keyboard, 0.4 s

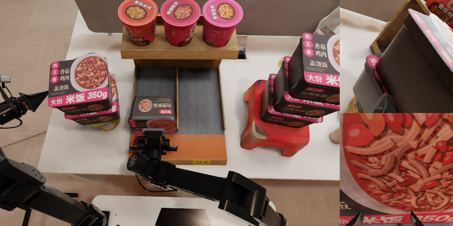R -62 804 257, -1 41 91, 100 5 -1, 44. L -397 607 325, 68 28 67, 66 -63 -41, 0. Camera 873, 0 92 39, 100 0 0

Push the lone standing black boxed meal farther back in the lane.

R> d1 f1 w12
